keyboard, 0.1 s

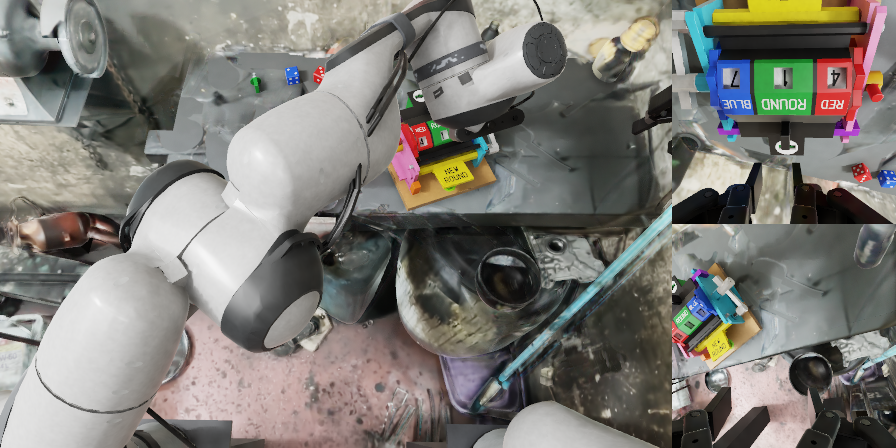R 495 614 408, -30 94 15, 90 33 -29, 66. L 212 747 598, -14 86 50, -95 3 -32, 28. Camera 922, 1 92 39, 100 -1 0

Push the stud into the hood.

L> x1
